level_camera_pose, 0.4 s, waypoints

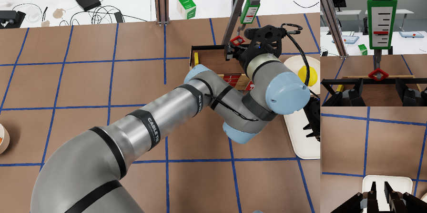R 424 618 190, 0 100 0, -9 0 100, 19. L 236 532 457, 1 50 86, 100 0 0, 65. Camera 798, -4 91 42, 100 5 0
R606655298500600500491500600019 L559633364501550586600500500065

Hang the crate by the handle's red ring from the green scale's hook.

R606655298500600500490500600018 L559630358500551586600500500066
